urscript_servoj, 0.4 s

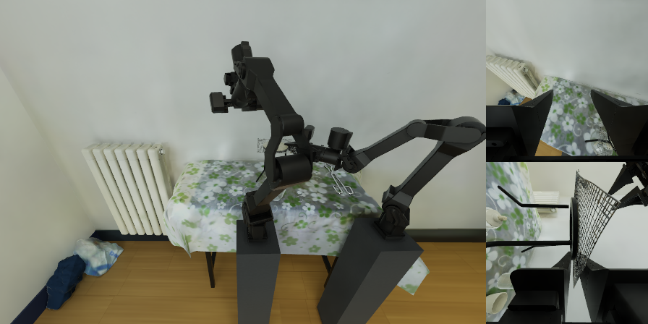R joints 49 79 27 53 -9 -90, 250 91 223, 54 84 1, 0 -1 100, 6. L joints 17 56 83 -61 1 0, 254 303 367, 80 23 -56, 27 -96 0, 60. Camera -411 289 520, 87 -2 -49, -3 -100 0
servoj([0.8496, 1.3831, 0.4637, 0.9294, -0.1523, -1.5642]) # right
rq_move(238) # right
servoj([0.2911, 0.9767, 1.4440, -1.0584, 0.0101, 0.0076]) # left
rq_move(76) # left

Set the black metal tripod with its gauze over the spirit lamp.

servoj([0.9268, 1.3576, 0.3851, 0.9708, -0.1266, -1.5627]) # right
rq_move(255) # right
